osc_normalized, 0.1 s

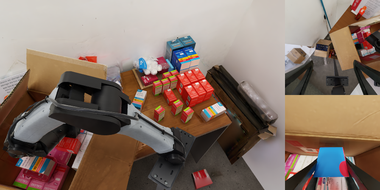R 371 -149 249, 32 -79 -53, -92 -39 1, 52. L 268 277 491, 45 1 -89, 3 -100 0, 98. Camera -21 -11 831, 32 -49 -81, -84 -54 -1

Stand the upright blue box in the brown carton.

[0.002, 0.000, -0.004, -0.007, -0.001, 0.005, 0.03, 0.000, 0.000, 0.000, 0.000, 0.000, 0.000, -1.00]
